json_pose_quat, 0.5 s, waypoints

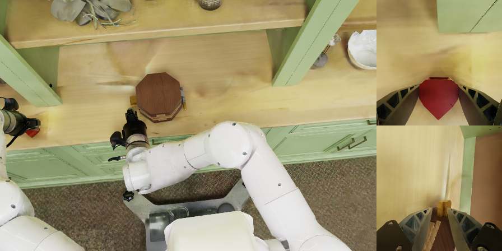R 518 183 251, 87 15 -48, 48 3 88, 26. L 515 564 214, 26 -1 -97, -4 -100 0, 50. Camera 89 35 1233, 34 -4 -94, -11 -99 0
{"right": {"position": [0.518, 0.183, 0.251], "rotation": [0.320, 0.571, 0.643, 0.398], "gripper": 0.026}, "left": {"position": [0.515, 0.564, 0.214], "rotation": [0.002, 0.991, -0.021, 0.130], "gripper": 0.050}}

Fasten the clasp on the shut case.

{"right": {"rotation": [0.321, 0.570, 0.643, 0.398]}, "left": {"position": [0.515, 0.564, 0.215], "rotation": [0.002, 0.992, -0.022, 0.128], "gripper": 0.008}}
